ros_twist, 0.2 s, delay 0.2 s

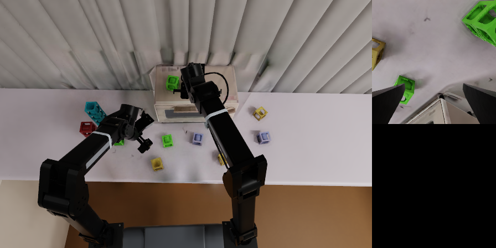R 513 -98 264, 61 -3 -79, 6 100 0, 45. L 377 148 116, 23 -10 -97, 72 69 10, 84. Camera 56 -47 960, 41 -1 -91, -1 -100 0

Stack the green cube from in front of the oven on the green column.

right_twist: {linear: {x: 0.001, y: -0.002, z: 0.002}, angular: {x: -0.01, y: 0.00, z: -0.03}}
right_gripper: {position: 0.024}
left_twist: {linear: {x: 0.003, y: -0.084, z: -0.024}, angular: {x: -0.12, y: -0.15, z: 0.68}}
left_gripper: {position: 0.084}
